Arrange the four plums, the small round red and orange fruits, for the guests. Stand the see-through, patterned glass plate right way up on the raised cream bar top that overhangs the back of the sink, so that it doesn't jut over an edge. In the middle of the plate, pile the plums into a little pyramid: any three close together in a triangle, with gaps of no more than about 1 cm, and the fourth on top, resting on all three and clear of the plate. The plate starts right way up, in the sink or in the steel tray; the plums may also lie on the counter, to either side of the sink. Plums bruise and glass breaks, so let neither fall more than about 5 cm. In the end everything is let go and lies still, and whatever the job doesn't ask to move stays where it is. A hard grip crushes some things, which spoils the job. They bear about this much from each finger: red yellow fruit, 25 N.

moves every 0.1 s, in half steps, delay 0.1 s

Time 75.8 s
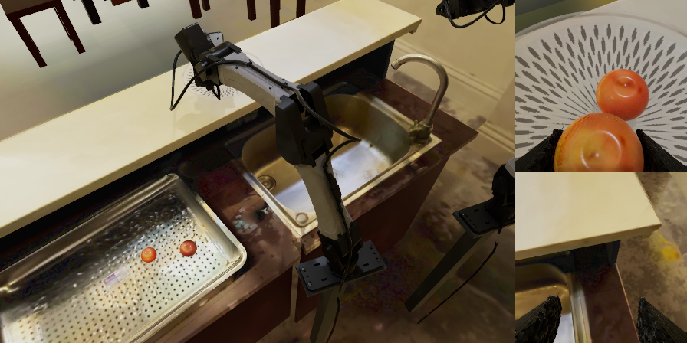C550 R623614481473559576594500533051 L465637454500557582600497502046

L485518506495494504500
L485516503495492504500
L486510501495492504500
L487506500497492505500
L486506497497494505500
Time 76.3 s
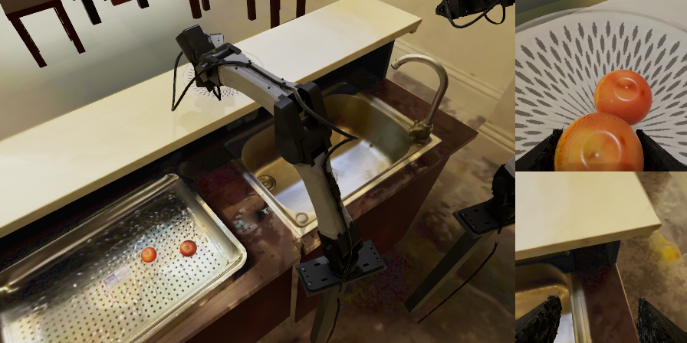C550 R623614481473559576594500533051 L465639456501558581600497502046

L486506497497494505500
L486506497495494504500
L486506497495494504500
L486506497495494504500
L488506496495494504500
L490502497498496504500
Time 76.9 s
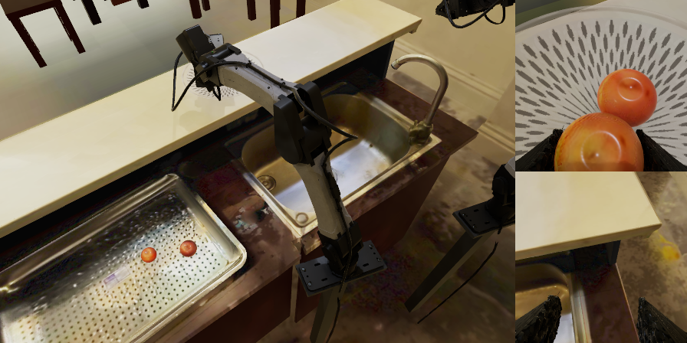C550 R623614481473559576594500533051 L464640456499559581600497503046

L495496497
L499494497
L499494497
L501494498
L501494498
